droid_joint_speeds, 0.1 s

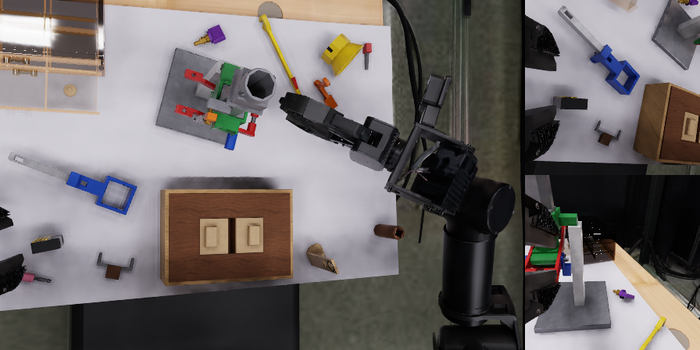R joints -3 -27 1 -118 -135 46 -54, 420 -58 196, 45 76 -46, -13 -46 -88, 27. L joints 0 128 -56 -128 45 -23 -18, 227 328 121, 19 -54 -82, -96 -26 -5, 41. Camera 292 202 876, 4 -30 -95, -1 -95 30

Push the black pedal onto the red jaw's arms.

[0.00, 0.00, 0.00, 0.00, 0.00, 0.00, 0.00, 0.68, 0.08, -0.02, 0.06, 0.06, -0.09, 0.05, -0.08, 0.49]
